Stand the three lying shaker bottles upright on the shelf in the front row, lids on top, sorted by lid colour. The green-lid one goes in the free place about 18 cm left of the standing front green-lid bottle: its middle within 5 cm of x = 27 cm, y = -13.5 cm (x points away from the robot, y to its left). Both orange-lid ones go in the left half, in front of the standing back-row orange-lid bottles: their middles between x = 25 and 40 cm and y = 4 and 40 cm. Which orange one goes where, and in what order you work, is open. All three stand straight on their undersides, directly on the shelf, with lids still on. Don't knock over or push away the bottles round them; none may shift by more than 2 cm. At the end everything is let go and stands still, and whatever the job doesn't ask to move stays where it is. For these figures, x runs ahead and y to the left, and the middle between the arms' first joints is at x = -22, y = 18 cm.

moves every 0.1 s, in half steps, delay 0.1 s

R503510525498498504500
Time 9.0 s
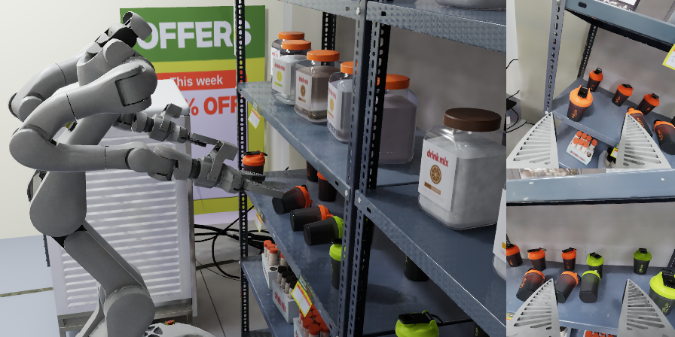C520 R520659649587534536537502407119e364612603 L467662765585539535547471417119e325607690

R505520550497496507500
R513532590494492510500
R517540615493490512500
R521540628490488513494
R525540627490490513494
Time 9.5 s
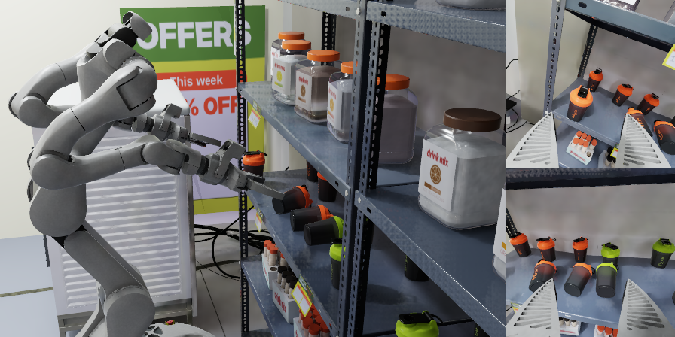C520 R521669671580546539543502410116e375627607 L467662765585539535547471417119e325607690

R527544628490490513494
R530542627490490513500
R530542627488490512495
R529540629490490513500
R528538622491490511495
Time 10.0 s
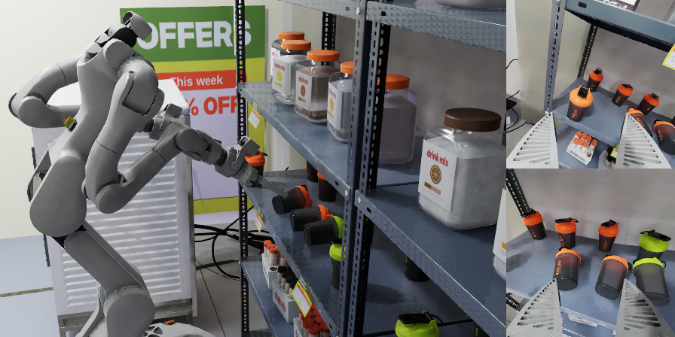C520 R524684703568561541551500414107e399647626 L467662765585539535547471417119e325607690

R524534616491492511500
R518526587492494508500
R514514566496496505500
R509506532
R504500512
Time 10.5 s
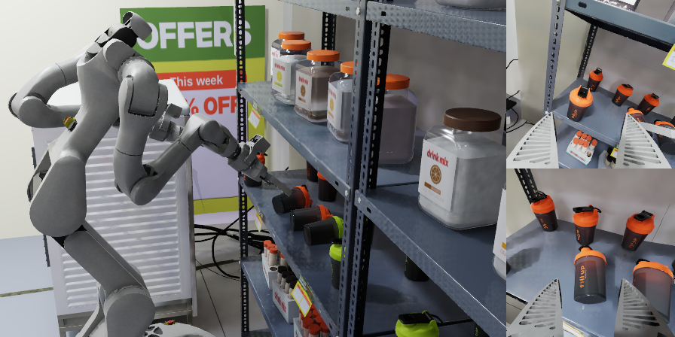C520 R528690722562567541556499417104e413649644 L467662765585539535547471417119e325607690

hold
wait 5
R511514505495500507500
R524530510490500513500
R532544526490498520500e523446611
R537558535491500522500e552458593
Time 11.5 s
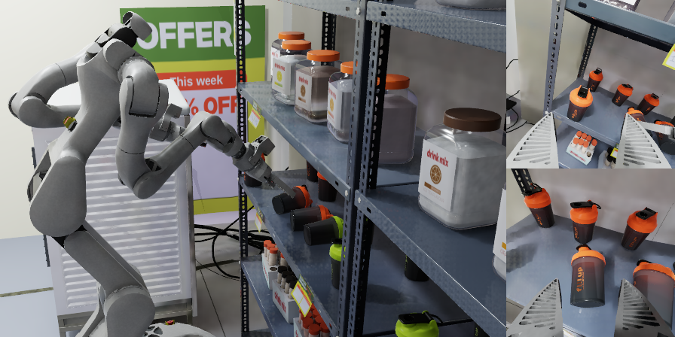C520 R532696722559573536555496417104e416645652 L467662765585539535547471417119e325607690

R534558544494498519500e568478561
R536550534495500513500
R528536520494500508500
R524524510496500505500
R513512505498500504495
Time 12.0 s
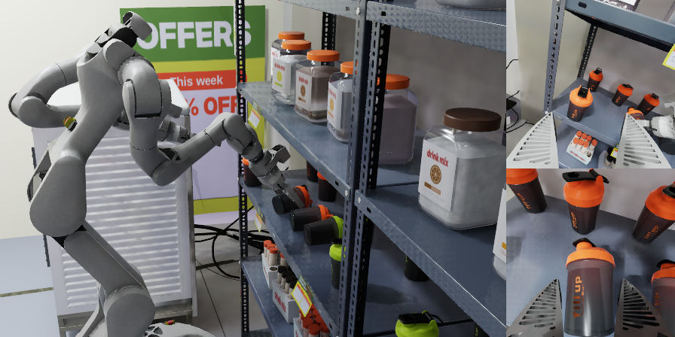C520 R539707729551580532556498417104e427641663 L467662765585539535547471417119e325607690

R506504500501502503495
R500502500501502503492
R501504498499500502492
R499502497499500502492
R499502497501500503492
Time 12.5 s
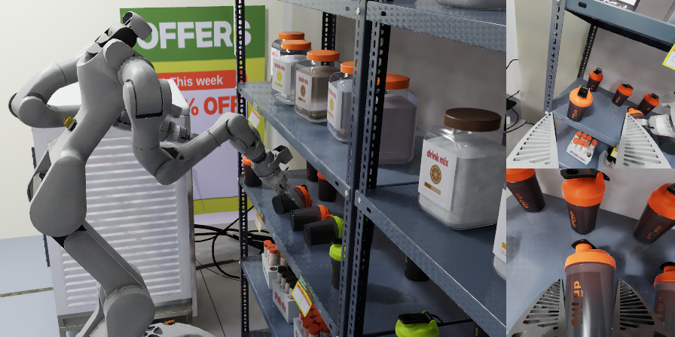C520 R540708730550580532556498417089e429641664 L467662765585539535547471417119e325607690

R501502498501502503492
R501502498500502500492
R499500497500500500492
R499500497500500500495
R500500500500500500495
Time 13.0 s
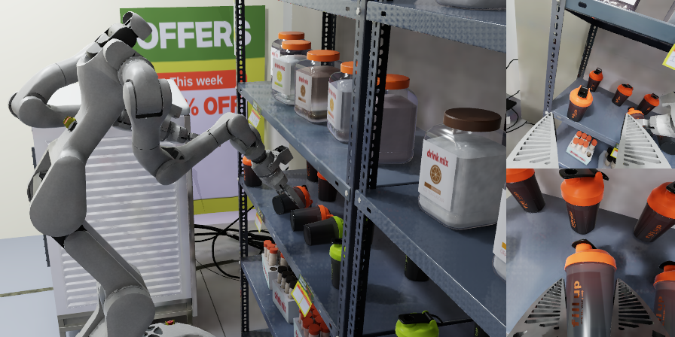C520 R540708729550580532556498417086e429641664 L467662765585539535547471417119e325607690

R500500500500500500506
hold
R499486502504498495500
R500472504506498490500
R499448513516494476500
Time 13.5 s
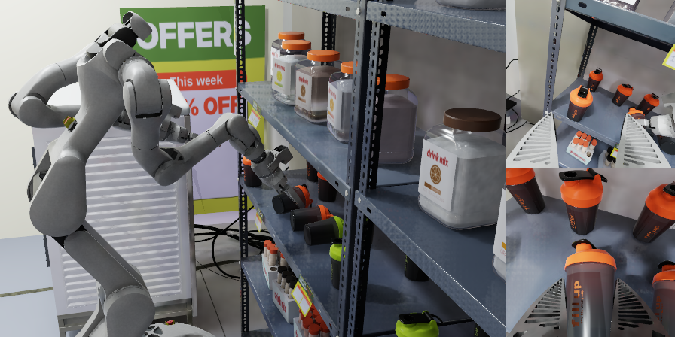C520 R540705730552578534556499417086e425642660 L467662765585539535547471417119e325607690

R498432516523492466500
R489448521529490462500
R486466529531488461500e427532394
R483484530532490459500e449532388
R487490527528490458500
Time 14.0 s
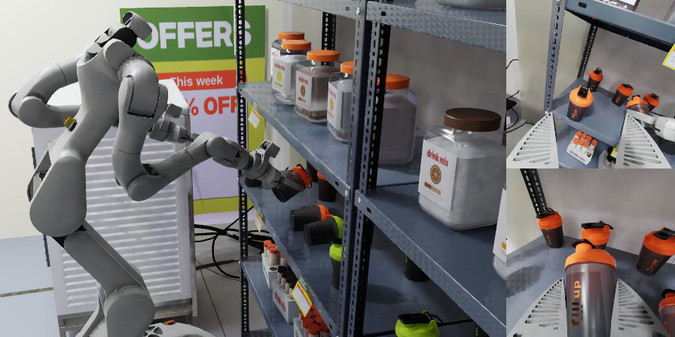C520 R540691737570546555562500421086e412648645 L467662765585539535547471417119e325607690

R482498534530488458500
R487500531534490460500
R490502530536490461500
R493496534538490460500e593522510
R497504527535490463500e624516545
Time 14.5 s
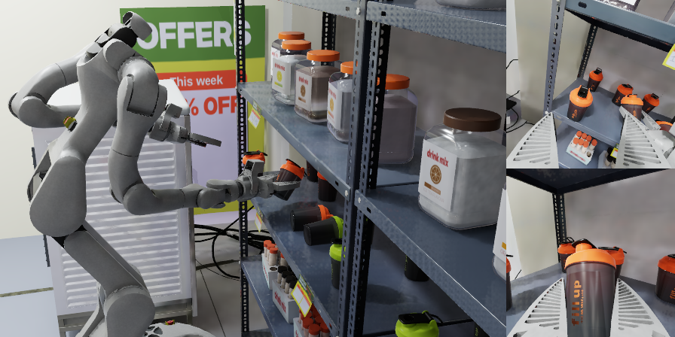C520 R537691745573506568568501427086e416651636 L467662765585539535547471417119e325607690

R494512526532490464500e678488604
R495518511523494477500e663472613
R491516505515496485500e641462608
R483512493510498491500e599468574
R475516487507498499500e552484532
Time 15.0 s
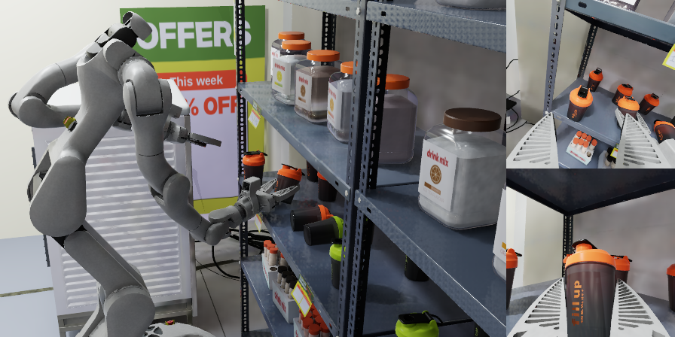C520 R535695746571484569570500428086e437651647 L467662765585539535547471417119e325607690

R472518489
R479516476
R482514475
R478514480e480514470
R484510491e482512475
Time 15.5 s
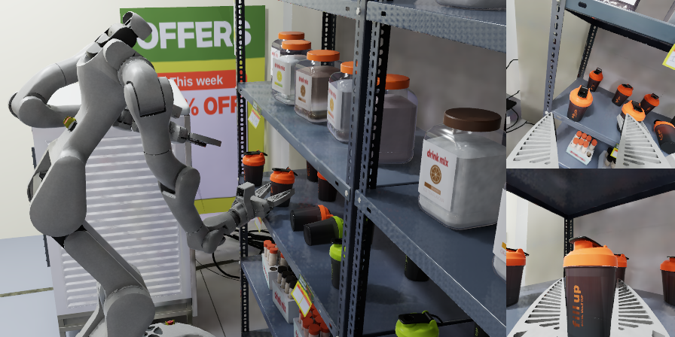C520 R530697742570483570571500430086e441650650 L467662765585539535547471417119e325607690

R493508495
R499506497
R498506499
R498504499
hold
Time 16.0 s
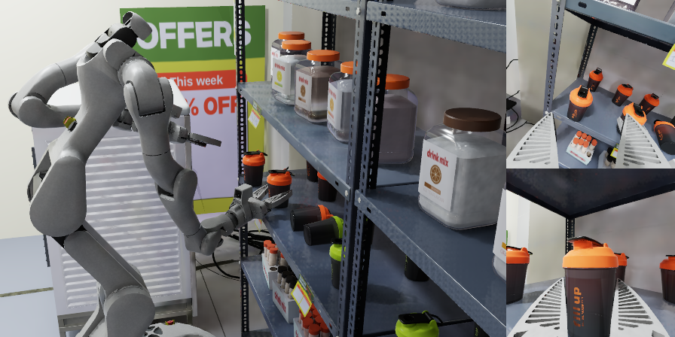C520 R529698741570484570571500430085e440651648 L467662765585539535547471417119e325607690

hold
hold
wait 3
R500500500500500500531
R500500500500500500531
R491492490497500503520e425528415
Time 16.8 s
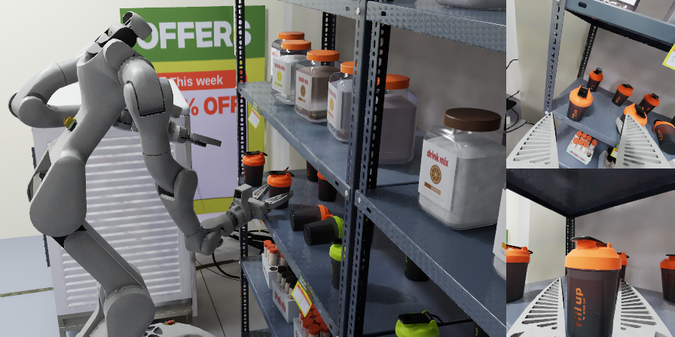C520 R529698742569484570571500430111e436652644 L467662765585539535547471417119e325607690

R482486480493500506500e390532379
R460484460488500512500e359524353
R461484454488500512500e378508376
R445474440482500517500e373490374
R453472420482504523500e372470376
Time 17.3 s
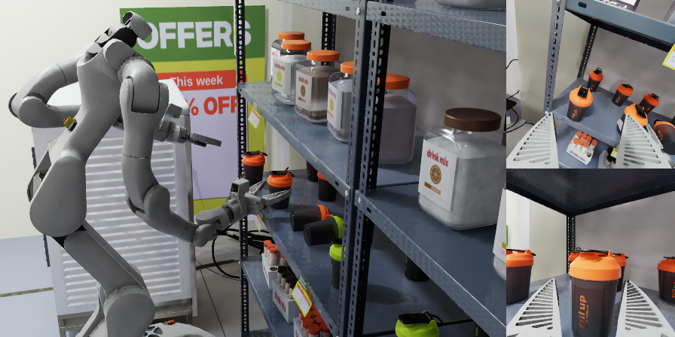C520 R524693737570494571571500430114e418653624 L467662765585539535547471417119e325607690

R467482432487504521500e412472414
R472480421487506525500e415462422
R505478394489516537496
R529480371492524544500
R540490382492530546495
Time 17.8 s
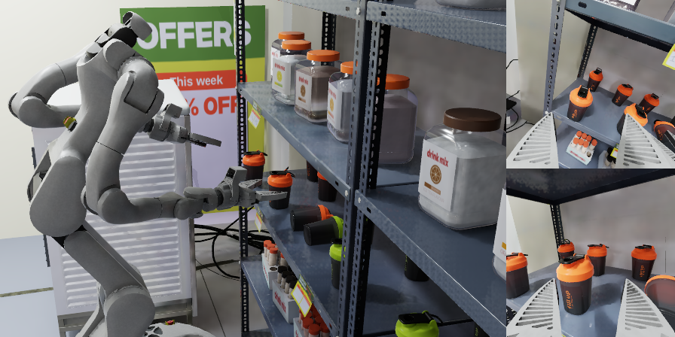C520 R524688713575520562561512422110e398647609 L467662765585539535547471417119e325607690

R542496398491534548500
R545500417491536548495
R549502429492536546500
R550498443494534541500
R548494453494534534500
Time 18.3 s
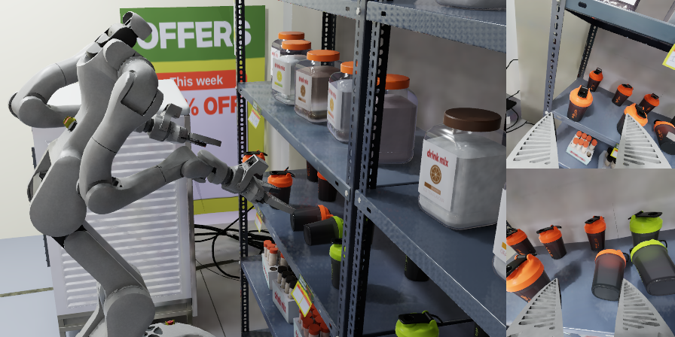C520 R534691693574557536528523407104e396645623 L467662765585539535547471417119e325607690

R536492470498524525500
R528490484502516516500
R518492488501510507500e529504525
R509494495e513506499
R506500490
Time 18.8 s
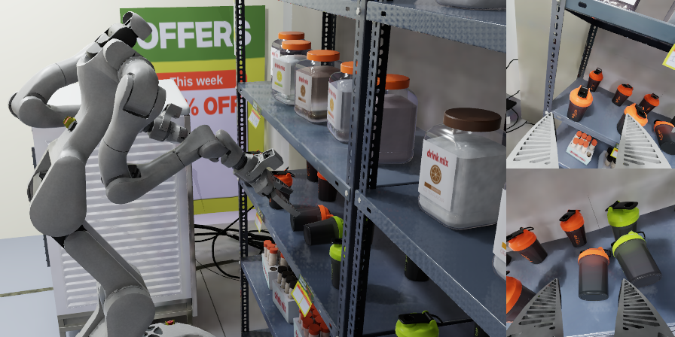C520 R538691689569567527513525404104e405646642 L467662765585539535547471417119e325607690

R506500490
R506500492
R506500492
R503500493
R502500494
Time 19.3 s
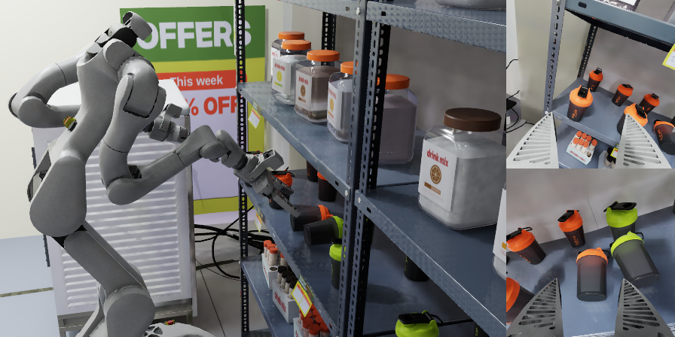C520 R539691688569567526513524404104e406647642 L467662765585539535547471417119e325607690

hold
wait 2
R512510503498498504500
R521520507498498510500
R533534520500496515500
R543542526501496520500e599510539
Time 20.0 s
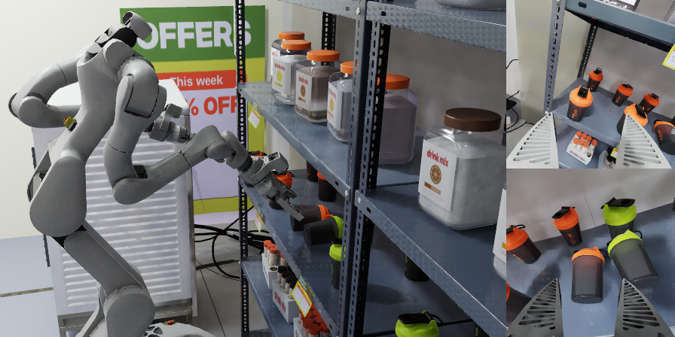C520 R543696687565572525511523403104e413648646 L467662765585539535547471417119e325607690

R545544532499494517500e596512524
R546540525497496512500
R538540524499496508500
R531538524501496509500e556508495
R525528517500498506500e547510487
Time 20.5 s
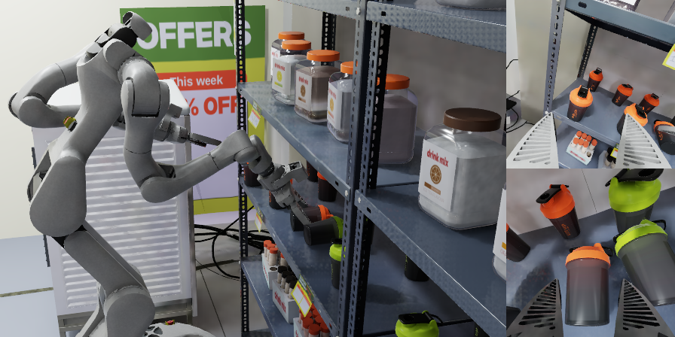C520 R551707694555579528512525404104e431649651 L467662765585539535547471417119e325607690

R523520503
R511508505499498502495
R501502507500498500495
R498500506500498500492e506506485
R496502505500498500492e504506484
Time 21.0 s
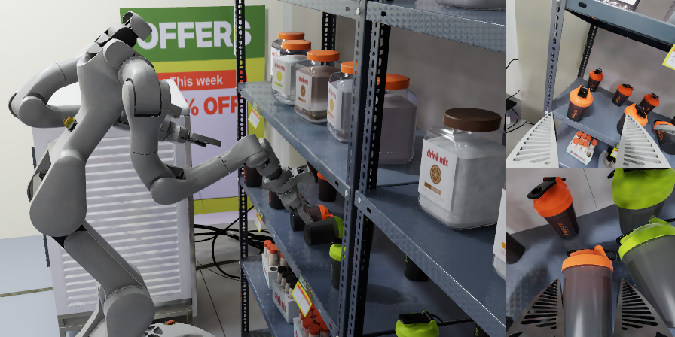C520 R555709694554580527511525404097e436650649 L467662765585539535547471417119e325607690

R497504501500498500492
R496502505500498500492
R495502502499500502492
R497502501499500502492
R497502501500498500492
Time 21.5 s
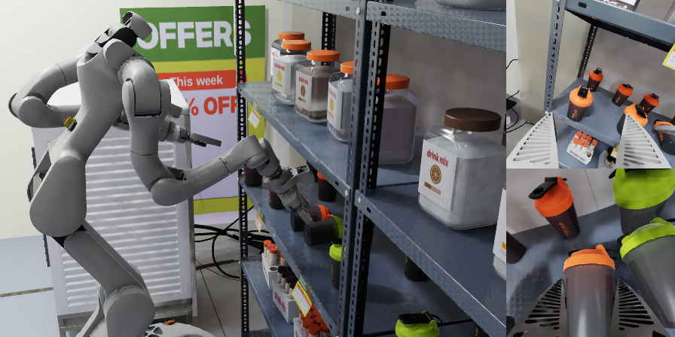C520 R555709694554580526511524404086e436651647 L467662765585539535547471417119e325607690

R497502501500498500492
R497502501500500500506
hold
hold
hold
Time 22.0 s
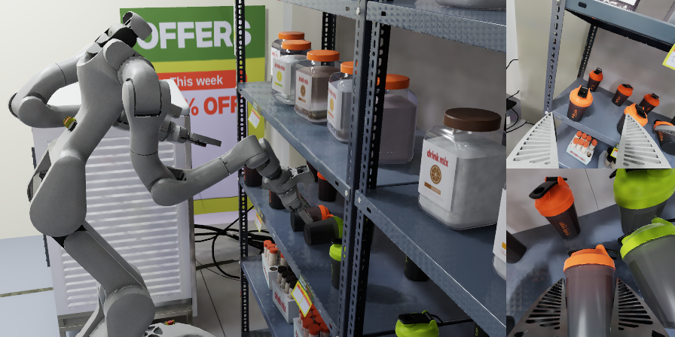C520 R555709694554580527512524404085e436651646 L467662765585539535547471417119e325607690

hold
R497486501502498494500
R498472504503494488500
R499446508507490473500
R498430510510486461500e446530374
R493446506508486454500e432522344
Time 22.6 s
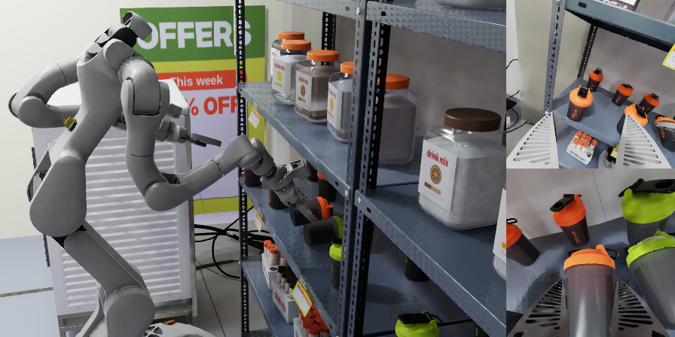C520 R555699697565568534522526406085e429653635 L467662765585539535547471417119e325607690

R490466509508484449500
R486482514508486449500
R482492517508486449500
R483496521510488450500
R485498520510490450500
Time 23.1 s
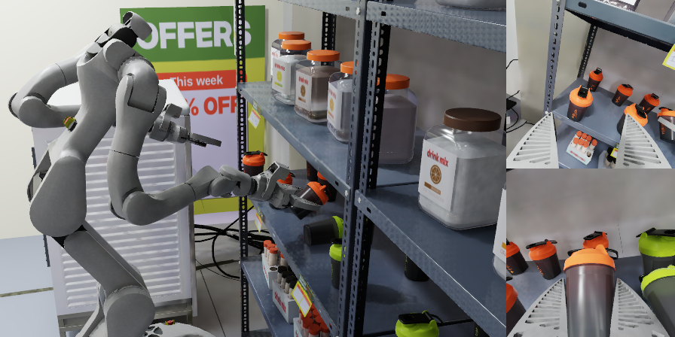C520 R553692703583530548544517412085e417654610 L467662765585539535547471417119e325607690

R485498522510492450500
R488496523511494448500
R493500523512496451500
R502508516512500460500
R502502512510500472500
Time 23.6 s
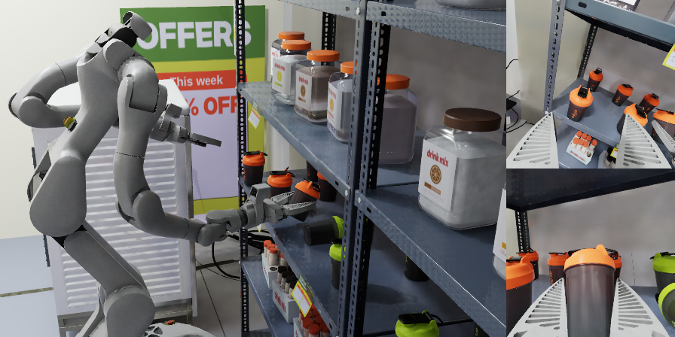C520 R548694708584492553554503416085e421655617 L467662765585539535547471417119e325607690

R504504506506500485500
R503516499504502495500
R493516491
R485518485
R477520482
